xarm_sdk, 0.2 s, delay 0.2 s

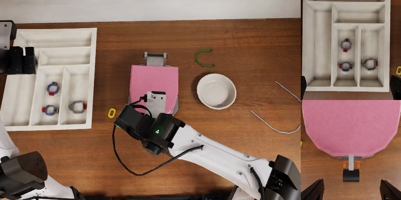R 253 7 170, 51 -3 -86, -7 -100 0, 60. L 382 375 308, 43 1 -90, 2 -100 0, 93. Camera 32 30 906, 36 -2 -93, -3 -100 1
right.set_servo_cartesian([253.4, 7.1, 169.5, -179.8, -30.4, -4.4])
right.set_gripper_position(550)
left.set_servo_cartesian([382.5, 375.2, 307.6, -179.7, -25.3, 1.0])
left.set_gripper_position(850)

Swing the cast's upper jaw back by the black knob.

right.set_servo_cartesian([258.2, 8.4, 128.9, -179.7, -30.0, -4.4])
right.set_gripper_position(546)
left.set_servo_cartesian([382.4, 375.2, 307.7, -179.7, -25.2, 1.0])
